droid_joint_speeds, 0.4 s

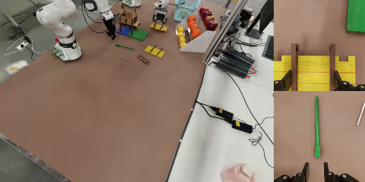R joints -7 -53 92 -164 79 142 3, 202 -234 81, 26 5 -96, 20 -98 1, 28. L joints -6 25 -27 -137 -4 167 55, 439 209 37, 3 -26 -96, -99 -16 1, 74. Camera 861 -1141 862, -23 53 -82, 88 47 6

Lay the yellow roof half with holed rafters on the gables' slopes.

[0.00, 0.00, 0.00, 0.00, 0.00, 0.00, 0.00, 0.69, 0.58, -0.28, -0.71, -0.20, -0.70, -0.01, 0.52, 0.31]
